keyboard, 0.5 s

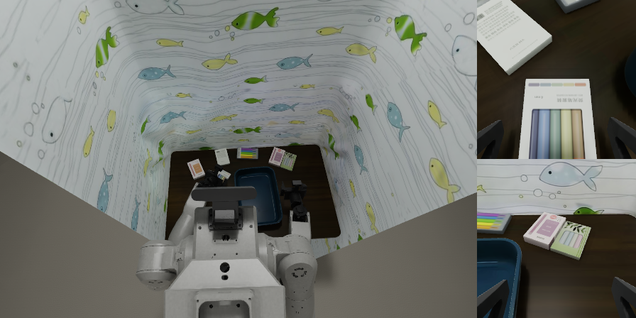R 296 1263 524, -3 36 93, 100 -1 4, 89. L -102 1374 609, 36 70 62, 86 0 -50, 89. Camera 1421, 1 88 47, 100 -1 0

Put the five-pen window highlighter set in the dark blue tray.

L> d4 f15 w5
